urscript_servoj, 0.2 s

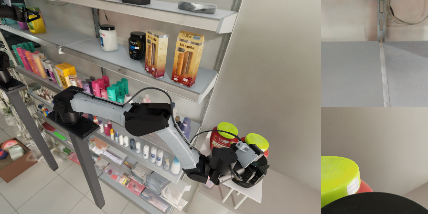R joints -78 180 131 52 -41 2, 255 -901 134, 80 -59 4, -59 -81 0, 84. L joints 37 33 32 -13 37 8, 256 320 427, 98 0 -18, 0 -100 0, 98. Camera -242 -742 600, 71 36 -60, 50 -86 8
servoj([-1.3567, 3.1477, 2.2887, 0.9133, -0.7205, 0.0365]) # right
rq_move(37) # right
servoj([0.6497, 0.5682, 0.5618, -0.2210, 0.6419, 0.1360]) # left
rq_move(1) # left

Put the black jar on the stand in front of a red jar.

servoj([-1.3566, 3.1682, 2.2727, 0.8924, -0.7205, 0.0299]) # right
rq_move(70) # right
rq_move(0) # left
